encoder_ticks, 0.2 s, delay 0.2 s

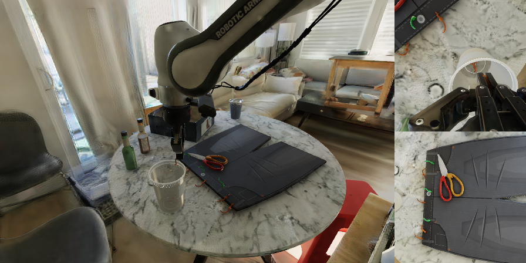R joints 8 14 20 -116 -7 131 -21, 534 270 192, 2 1 -100, -78 62 -1, 7. Camera 112 516 515, 72 -53 -45, -61 -79 -3
2136,2208,2276,731,1972,3535,1813,7

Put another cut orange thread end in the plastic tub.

2185,2322,2262,828,1930,3526,1955,0
